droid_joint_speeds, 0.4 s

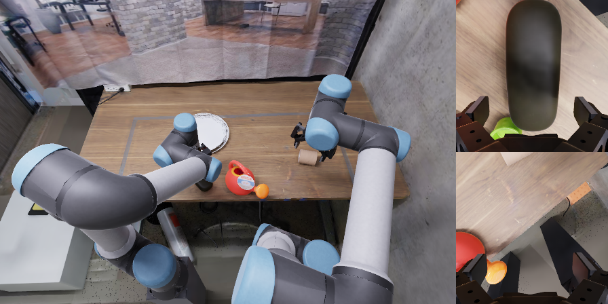R joints -204 -116 115 -88 -91 17, 327 -252 303, -2 0 -100, -65 -76 2, 85. L joints -209 -87 130 -133 -90 112, 423 168 73, 0 1 -100, -63 78 0, 85. Camera -173 30 1054, 56 -1 -83, -2 -100 -1

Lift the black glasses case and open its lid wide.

[0.00, 0.00, 0.00, 0.00, 0.00, 0.00, 0.00, 0.00, 0.11, 0.05, -0.16, 0.00, 0.00, 0.00]
